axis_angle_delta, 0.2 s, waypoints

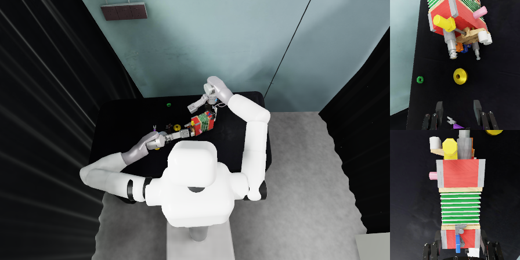R 536 -89 159, 0 0 -100, 88 48 0, 60. L 422 147 148, 64 -20 -74, -77 -22 -60, 53. Camera -193 4 1278, 48 0 -88, 0 -100 0

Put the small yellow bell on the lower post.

right rotation: 1.00 0.03 -0.04 0.1; gripper: 2.0
left position: -0.9 1.9 0.9; rotation: 0.88 0.10 -0.46 9.8; gripper: 5.4
